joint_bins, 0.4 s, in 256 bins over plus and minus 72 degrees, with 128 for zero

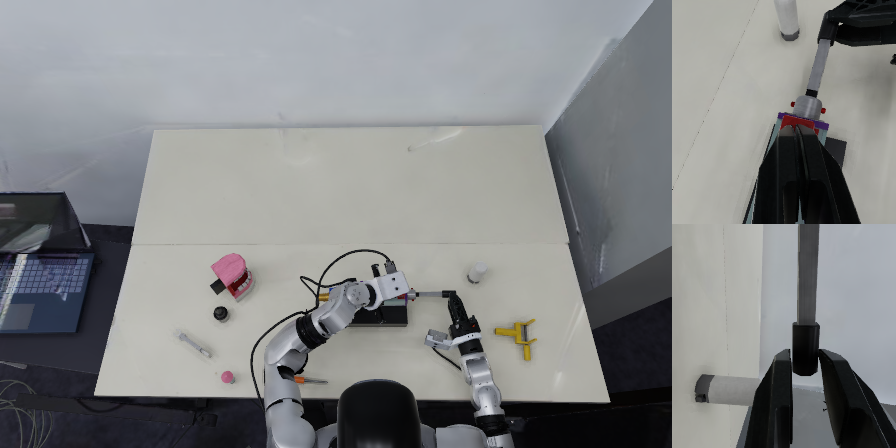R joints 9 -29 -1 -15 -64 -7 -2, 317 -204 114, 98 20 -3, 2 8 100, 16. L joints -68 22 -37 -5 -24 67 -35, 325 -77 147, 29 -71 -64, -96 -26 -15, 0. Camera -9 57 1138, 45 0 -89, -2 -100 -1

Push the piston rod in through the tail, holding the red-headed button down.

128 131 131 125 124 131 130 0 128 128 128 128 128 128 128 0
